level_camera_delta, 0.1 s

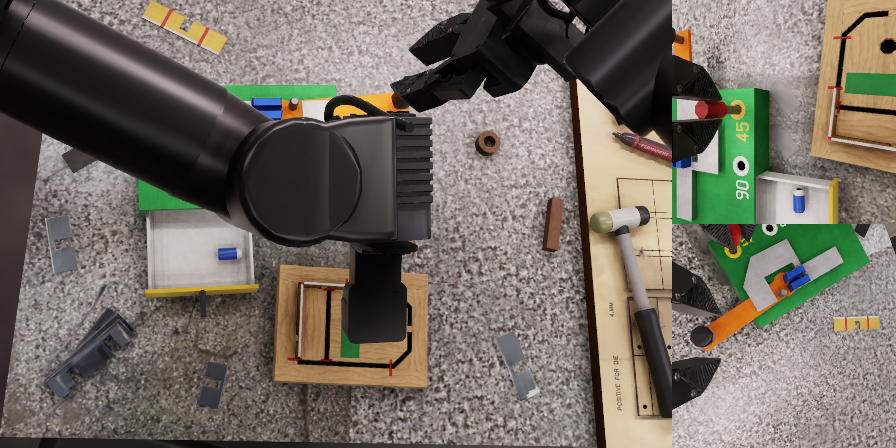R 213 742 342, -31 94 16, 46 0 89, 40. L 134 779 247, -2 94 33, -100 0 -7, 17. Camera 866, 17 96 24, 98 -18 0

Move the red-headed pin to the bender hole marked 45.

R500500500500500500501 L500502500500500500487
